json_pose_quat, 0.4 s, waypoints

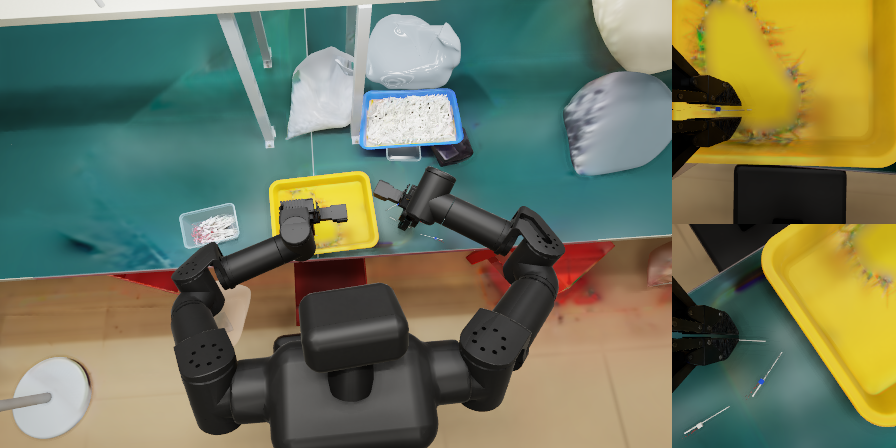R 418 -222 23, 2 6 -100, 86 -51 -2, 5. L 399 80 26, 0 -5 -100, -100 -4 1, 17. Camera 56 14 1231, 30 -2 -96, -7 -100 -1
{"right": {"position": [0.418, -0.222, 0.023], "rotation": [0.021, -0.870, -0.493, -0.021], "gripper": 0.005}, "left": {"position": [0.399, 0.080, 0.026], "rotation": [0.019, 0.723, -0.691, 0.016], "gripper": 0.017}}

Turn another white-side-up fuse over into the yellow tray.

{"right": {"position": [0.421, -0.192, 0.098], "rotation": [0.174, -0.811, -0.530, -0.178], "gripper": 0.002}, "left": {"position": [0.401, 0.080, 0.080], "rotation": [0.174, 0.697, -0.674, 0.172], "gripper": 0.019}}
